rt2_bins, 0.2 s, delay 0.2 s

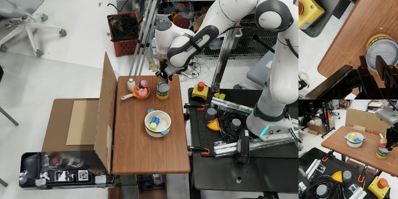R 465 -182 107, -10 -5 -99, 77 63 -11, 21. Camera 492 858 1188, 4 -64 -77, -100 -7 0

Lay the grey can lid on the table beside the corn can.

0 128 128 128 128 128 128 192
